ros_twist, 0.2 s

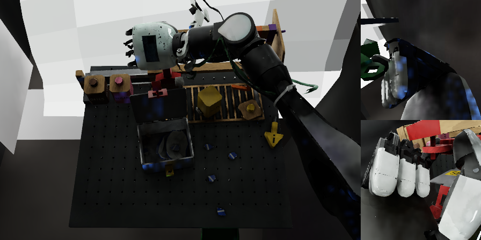R 624 21 199, 1 2 -100, -2 -100 -2, 18, tips 52 100 73, 53 57 77, 28 80 14, 41 79 -2, 54 79 -14. L 176 -86 -75, 99 -10 3, -10 -99 0, 18, tips 39 -95 72, 39 -51 74, 23 -73 15, 37 -72 0, 53 -72 -12. Camera 147 -12 851, 43 0 -90, -4 -100 -2

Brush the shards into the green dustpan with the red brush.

right_twist: {linear: {x: 0.000, y: 0.000, z: -0.002}, angular: {x: 0.00, y: 0.00, z: 0.00}}
right_gripper: {position: 0.000}
right_thumb: {thumb_x: 0.000, thumb_y: 0.000, thumb_z: 0.000}
right_index: {index_x: 0.000, index_y: 0.000, index_z: 0.000}
right_middle: {middle_x: 0.000, middle_y: 0.000, middle_z: 0.000}
right_ring: {ring_x: 0.000, ring_y: 0.000, ring_z: 0.000}
right_little: {little_x: 0.000, little_y: 0.000, little_z: 0.000}
left_twist: {linear: {x: 0.000, y: 0.000, z: 0.000}, angular: {x: 0.00, y: 0.00, z: 0.00}}
left_gripper: {position: 0.000}
left_thumb: {thumb_x: 0.000, thumb_y: 0.000, thumb_z: 0.000}
left_index: {index_x: 0.000, index_y: 0.000, index_z: 0.000}
left_middle: {middle_x: 0.000, middle_y: 0.000, middle_z: 0.000}
left_ring: {ring_x: 0.000, ring_y: 0.000, ring_z: 0.000}
left_little: {little_x: 0.000, little_y: 0.000, little_z: 0.000}
